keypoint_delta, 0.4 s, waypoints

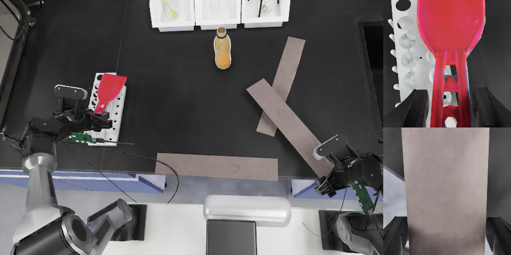R 263 773 140, -10 98 15, 84 1 54, 64. L -365 685 311, 13 81 57, 97 1 -23, 35. Camera 834, -13 93 35, 99 14 0

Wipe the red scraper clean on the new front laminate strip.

R500500500534500521466500478 L608473510505520437586520442
